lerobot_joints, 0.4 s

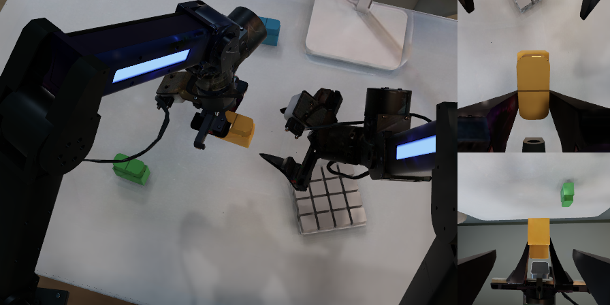R joints 5 109 41 15 -53 -52, 336 -77 204, 25 84 -48, -96 29 0, 84. L joints -34 128 92 -52 5 -108, 353 14 184, -3 -10 -99, -97 23 1, 30. Camera -25 -47 956, 39 6 -92, 14 -99 0
{"right_j1.pos": 5.0, "right_j2.pos": 109.1, "right_j3.pos": 40.9, "right_j4.pos": 14.7, "right_j5.pos": -52.9, "right_j6.pos": -51.7, "right_grip.pos": 100, "left_j1.pos": -33.9, "left_j2.pos": 127.7, "left_j3.pos": 92.4, "left_j4.pos": -52.1, "left_j5.pos": 4.6, "left_j6.pos": -108.5, "left_grip.pos": 36}

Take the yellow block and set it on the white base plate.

{"right_j1.pos": 5.4, "right_j2.pos": 112.7, "right_j3.pos": 42.9, "right_j4.pos": 14.4, "right_j5.pos": -55.9, "right_j6.pos": -53.9, "right_grip.pos": 100, "left_j1.pos": -34.0, "left_j2.pos": 127.9, "left_j3.pos": 92.7, "left_j4.pos": -52.3, "left_j5.pos": 4.6, "left_j6.pos": -108.5, "left_grip.pos": 0}
